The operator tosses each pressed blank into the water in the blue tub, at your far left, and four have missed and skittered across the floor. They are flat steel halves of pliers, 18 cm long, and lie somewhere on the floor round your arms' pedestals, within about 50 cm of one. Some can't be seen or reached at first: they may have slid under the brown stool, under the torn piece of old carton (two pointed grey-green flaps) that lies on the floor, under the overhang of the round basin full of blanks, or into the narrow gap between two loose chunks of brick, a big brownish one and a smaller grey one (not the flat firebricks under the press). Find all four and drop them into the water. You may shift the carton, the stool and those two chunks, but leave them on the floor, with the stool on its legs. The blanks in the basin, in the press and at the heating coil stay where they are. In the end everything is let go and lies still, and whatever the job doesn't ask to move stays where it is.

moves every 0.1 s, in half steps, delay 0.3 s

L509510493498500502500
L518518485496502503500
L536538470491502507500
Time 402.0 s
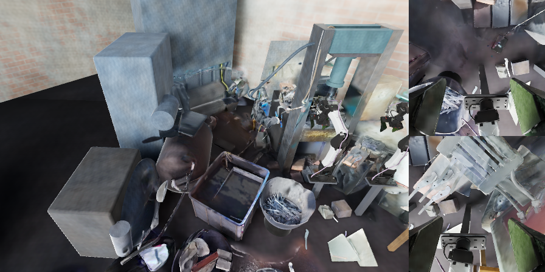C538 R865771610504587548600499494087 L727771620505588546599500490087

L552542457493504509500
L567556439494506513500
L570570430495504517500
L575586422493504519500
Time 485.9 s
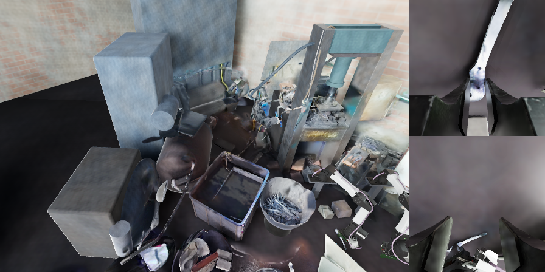C538 R825927438515598487440499420062 L780953491495600500402495483021

L525390557499464506490
L506400606506450515490
L489404637511442519490
L479406649511438519490
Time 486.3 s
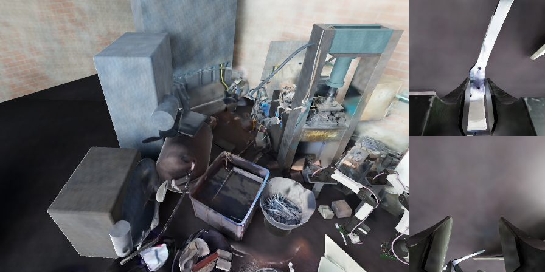C538 R825927438515598487440499420062 L781940495494600501403494477021

L478406647510438513490
L482406644511440506490
L478408643512440502490
L468412649516440500490
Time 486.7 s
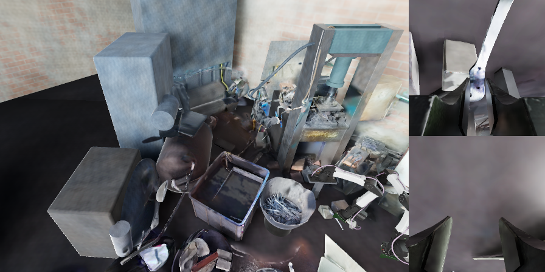C538 R825927438515598487440499420062 L773926527478597508418486444021

L446410648520438501490
L426410647523438505490
L409406634525434506490
L400404625528430508490
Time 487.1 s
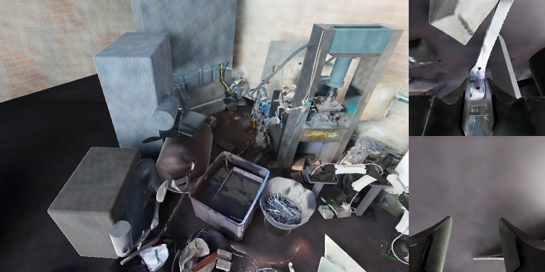C538 R825927438515598487440499420062 L764915549471596505443487419021

L398402609528428510490
L394402599526428512490
L391400590525430516490
L379396582521430521490
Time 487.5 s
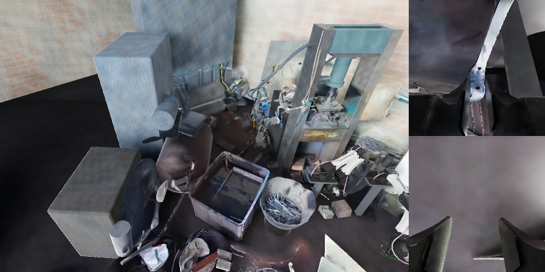C538 R825927438515598487440499420062 L746902568464593501485495401021

L361390566514430526490
L346384550508428527490
L327378533504426528490
L322376526502424526490
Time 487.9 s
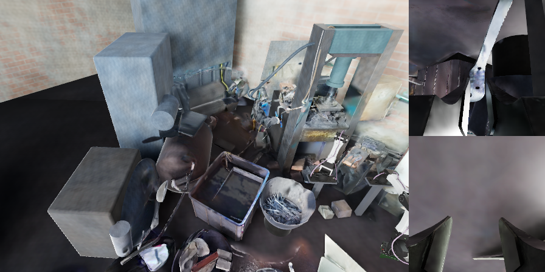C538 R825927438515598487440499420062 L728889586463593496538512408021

L317374522504426524490
L316374516507430519490
L316374498509434517490
L320376488510436515490
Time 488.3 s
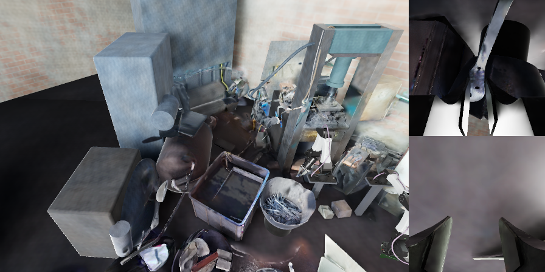C538 R825927438515598487440499420062 L703876593459590486572522434021

L323380479512438512490
L322380475516440512490
L321384467522440513490
L326396458524442510490
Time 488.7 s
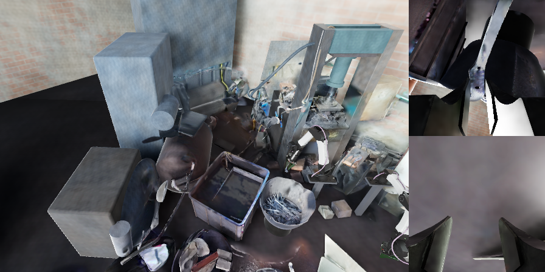C538 R825927438515598487440499420062 L667859595460589479590535475021

L330420448527442506490
L335444441529442504490
L338464432533440503490
L335472430537440506490
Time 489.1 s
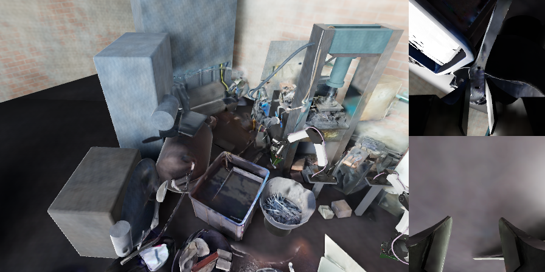C538 R825927438515598487440499420062 L634844590458588480589545510021

L344480431540444510490
L356486433540448512490
L388490443536458513490
L410492455532464511490
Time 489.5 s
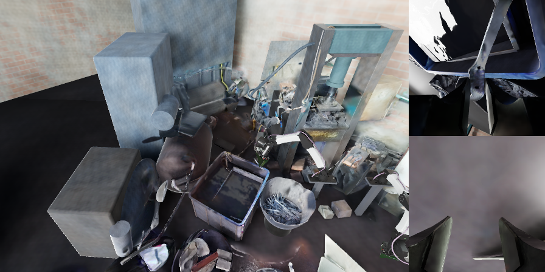C538 R825927438515598487440499420062 L607842580458589482580545539021

L441490471526474508490
L455486481522480509490
L478482489515486506490
L489478494511490504490
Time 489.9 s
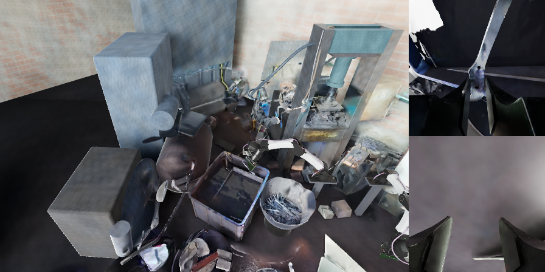C538 R825927438515598487440499420062 L589844571456589487568543559021

L493476495509490505490
L491474495509492507490
L491474495507492507490
L489474496507492507490
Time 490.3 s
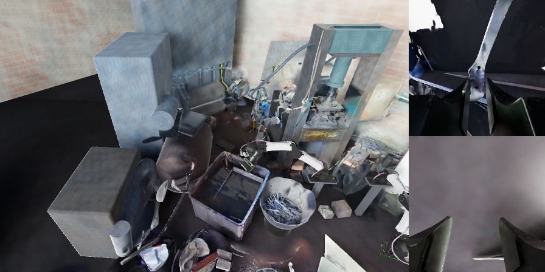C538 R825927438515598487440499420062 L587845570457589488567540563021

L489474494505494507490
L489476494505494507490
L493482495503496504490
L496484501
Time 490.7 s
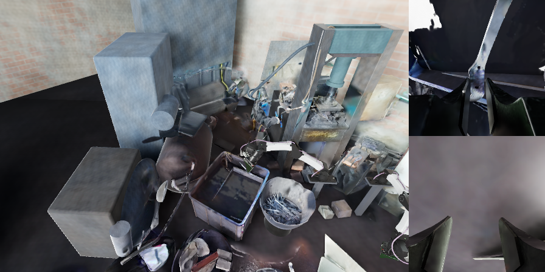C538 R825927438515598487440499420062 L587844570456589489565540565021

L497484505
L501496504
L503498504
L503498504
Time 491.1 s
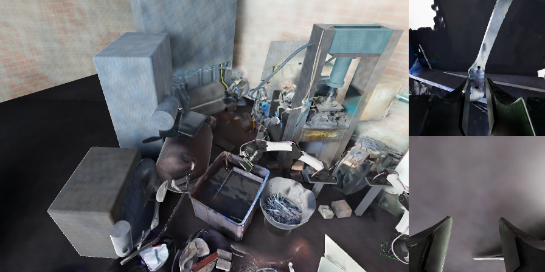C538 R825927438515598487440499420062 L586842569454588489562540567021

hold
hold
hold
hold
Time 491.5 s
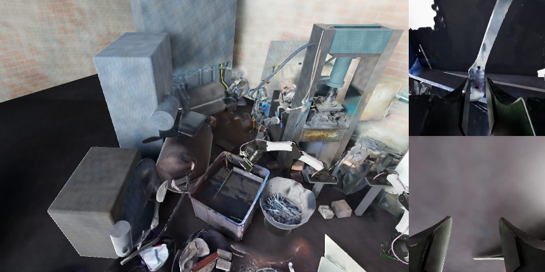C538 R825927438515598487440499420062 L586842569455589489563540567021

L500498500500502502533
L498498500500502502533
L500498500500502502528
L498496500
L498496500
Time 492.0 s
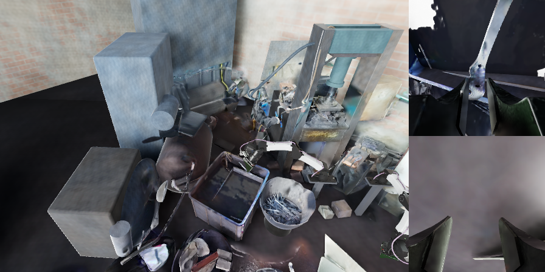C538 R825927438515598487440499420062 L586842569455589489563540567051

L494488501
L492484503
L498472500
L508468499
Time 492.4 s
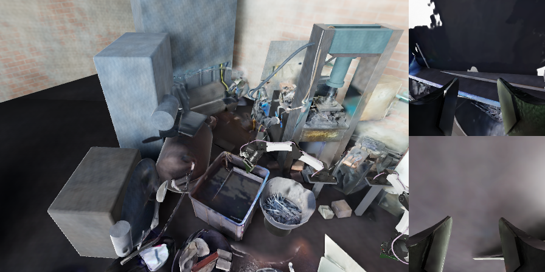C538 R825927438515598487440499420062 L587844569456589489563539567053

L525456494498500498500
L539446490497500494500
L556432485496498490500
L576424478493498483500
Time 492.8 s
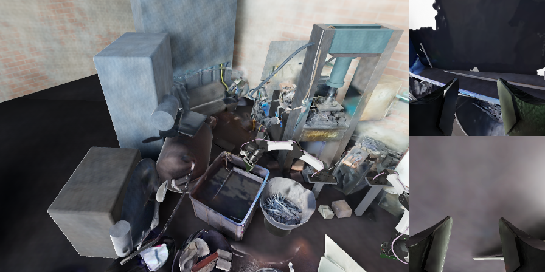C538 R825927438515598487440499420062 L588839569454588490562541567053

L583432477493498481500
L583444477493498479500
L576470478491496479500
L564486480491496479500
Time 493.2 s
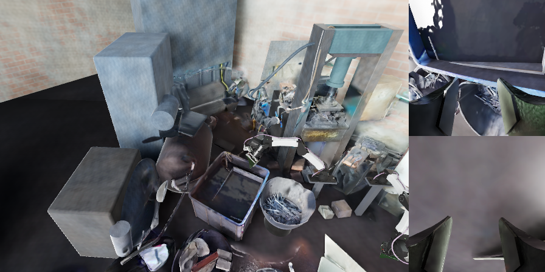C538 R825927438515598487440499420062 L593823567452587490561541567053

L548508484491496481500
L536516486491496483500
L528520487492496485500
L525516490494496487500
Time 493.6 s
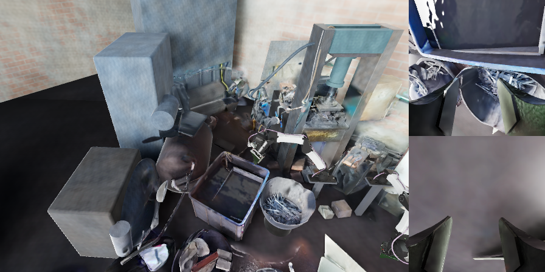C538 R825927438515598487440499420062 L600816566455589489563540567053

L523516490494496489500
L523516490494496489500
L519514491495498491500
L513512494495498493500
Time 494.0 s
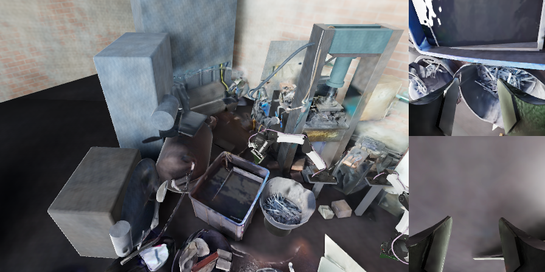C538 R825927438515598487440499420062 L601816565457590489564539567053

L508508497
L502506500
L500506502
L499504504
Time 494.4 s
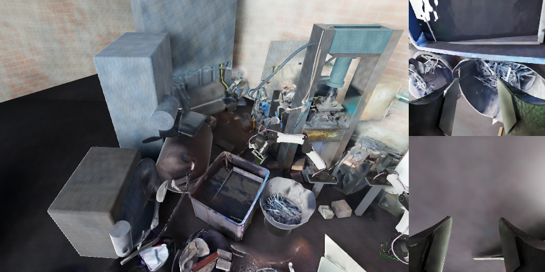C538 R825927438515598487440499420062 L603817564460591486564538566053

L497504505
L497504505
L496504503
L496504503
L496504501
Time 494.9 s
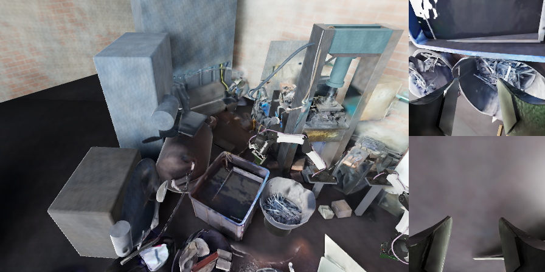C538 R825927438515598487440499420062 L604817564461591486564538566053

L496504501
L496504501
L498504500
L498504500
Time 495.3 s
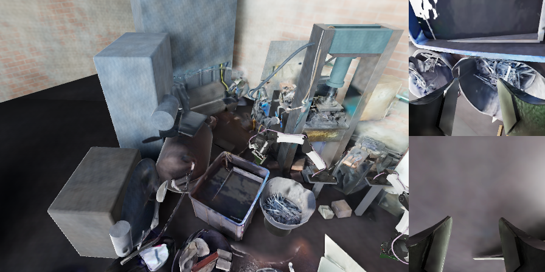C538 R825927438515598487440499420062 L604817564461591486564538566053

L498504500
L498504500
L498504500
L498504500
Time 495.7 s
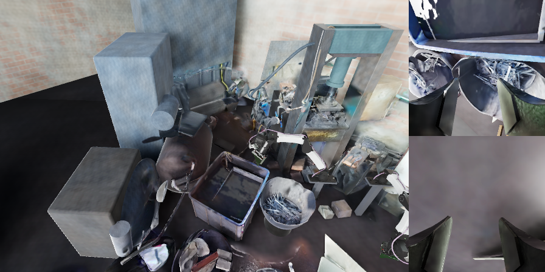C538 R825927438515598487440499420062 L604817564461591486564538566053

L498502500
hold
hold
hold
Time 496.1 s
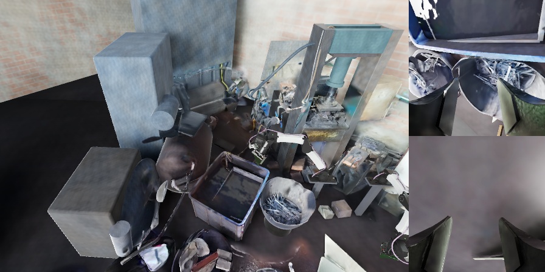C538 R825927438515598487440499420062 L604817564461591486564538566053

done
